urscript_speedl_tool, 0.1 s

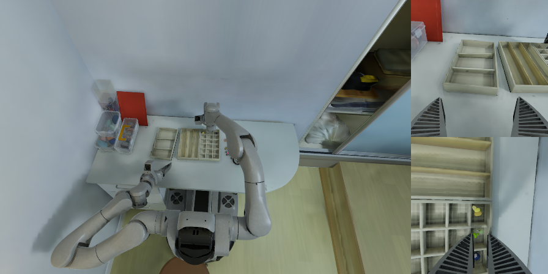R 44 1178 819, 1 97 26, 4 -26 97, 22. L -255 1152 557, 9 63 77, 100 -7 -6, 119. Camera 1220, 1 84 55, 100 -1 0

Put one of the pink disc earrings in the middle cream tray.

speedl(in_tool([0.000, 0.000, 0.000, 0.00, 0.00, 0.00]), a=5) # right
rq_move(190) # right
speedl(in_tool([0.000, 0.000, 0.000, 0.00, 0.00, 0.00]), a=5) # left
rq_move(2) # left
